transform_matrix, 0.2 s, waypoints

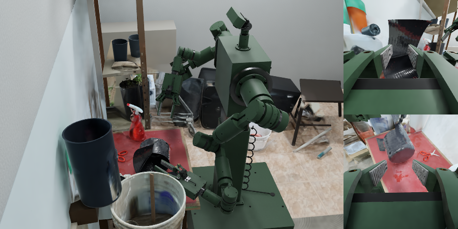R 367 -7 201, 29 60 -75, 90 -44 0, 61. L 418 330 161, 74 -66 13, -67 -74 0, 38. Camera 496 1559 1279, -9 -82 -56, -99 10 0
right matrix: 0.329 0.899 0.290 0.367 0.669 -0.439 0.600 -0.007 0.667 -0.003 -0.745 0.201; gripper: 0.061
left matrix: -0.094 -0.670 0.737 0.418 0.089 -0.743 -0.664 0.330 0.992 0.003 0.130 0.161; gripper: 0.038

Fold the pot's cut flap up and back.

done
